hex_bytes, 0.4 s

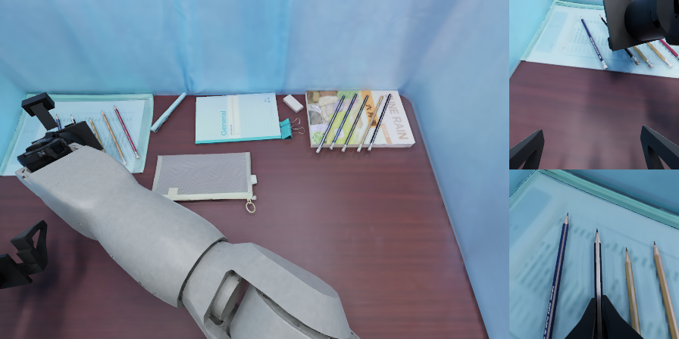R -407 519 329, -39 64 66, 86 1 51, 6. L -412 464 99, -15 51 85, 98 0 18, 79. Camera 553, 0 90 43, 100 0 0

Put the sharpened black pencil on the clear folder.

7987C48538088037F6FFF8008008008008008001B5
